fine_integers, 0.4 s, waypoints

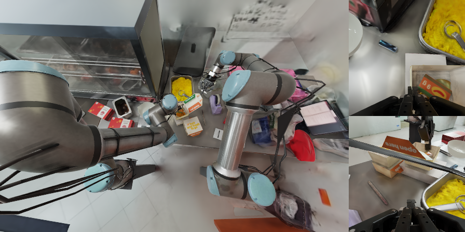R 610 -178 118, -62 42 -66, 56 83 0, 1. L 436 48 106, 27 0 -96, 42 -90 12, 3. Camera 80 -1 866, 39 5 -92, 5 -100 -3
61046,-17807,11832,-6809,-22045,-3054,52,43628,4792,10645,29757,6849,4039,262

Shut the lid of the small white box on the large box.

61422,-17705,11751,-6881,-22028,-3088,24,43647,4928,10217,29785,6823,4040,0
